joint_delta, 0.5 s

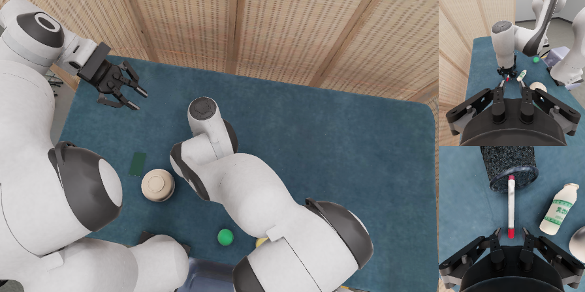R joints 60 37 -12 -110 11 145 109, 414 215 31, 0 -1 -100, -92 39 -1, 50. L joints 30 9 10 -114 -32 81 102, 410 410 297, -12 -76 -64, -99 16 0, 35. Camera 159 97 1021, 25 8 -96, 30 -96 0

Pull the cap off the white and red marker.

R499522500526512498496460
